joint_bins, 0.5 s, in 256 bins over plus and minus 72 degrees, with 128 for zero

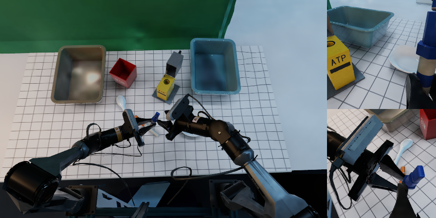R joints 24 74 -52 52 38 -53, 266 -48 225, 37 72 -59, 78 -58 -22, 41. L joints -26 95 -32 52 -53 -23, 272 0 138, 36 -89 -27, -93 -37 -1, 15. Camera 73 -32 878, 33 -2 -94, -3 -100 1

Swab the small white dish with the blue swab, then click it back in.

132 135 128 136 122 118 106 128 128 128 128 128 128 0
